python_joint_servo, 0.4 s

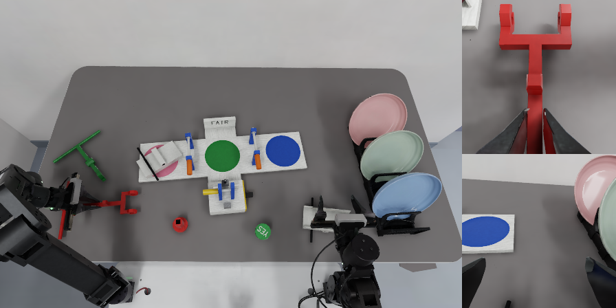R joints 1 0 0 -12 0 -3, 241 -306 122, 96 -1 -26, 0 -100 5, 86. L joints 44 114 72 -73 32 136, 242 414 40, 7 -62 -78, -99 -10 0, 12. Camera 16 7 896, 43 -1 -90, 1 -100 1
right.servo_j([0.020, 0.008, 0.000, -0.209, 0.005, -0.047])
right.gripper.move(0.086)
left.servo_j([0.770, 1.992, 1.249, -1.272, 0.555, 2.376])
left.gripper.move(0.012)

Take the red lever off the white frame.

left.servo_j([0.769, 2.008, 1.232, -1.237, 0.551, 2.372])
left.gripper.move(0.000)
